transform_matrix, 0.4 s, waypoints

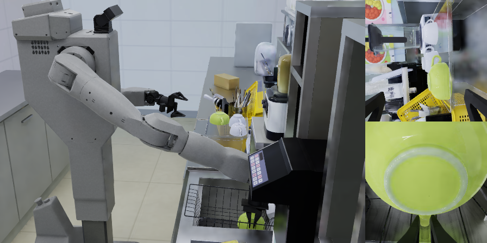R 724 -359 -3, -9 -16 -98, 99 -12 -7, 12. L 418 374 232, 89 -42 -14, -13 5 -99, 89. Base. Head 0 55. Camera 543 -1714 915, -6 94 -34, 100 6 0
right matrix: 0.105 0.990 -0.089 0.724 0.980 -0.119 -0.163 -0.359 -0.172 -0.070 -0.983 -0.003; gripper: 0.012
left matrix: -0.428 -0.128 0.895 0.418 -0.904 0.055 -0.425 0.374 0.005 -0.990 -0.140 0.232; gripper: 0.089
base: 0.000 0.000 0.000
head: 0.000 0.957

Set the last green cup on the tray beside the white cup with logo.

right matrix: 0.096 0.992 -0.087 0.714 0.991 -0.104 -0.085 -0.325 -0.093 -0.078 -0.993 0.017; gripper: 0.000
left matrix: -0.427 -0.127 0.895 0.418 -0.904 0.054 -0.424 0.374 0.006 -0.990 -0.138 0.232; gripper: 0.090
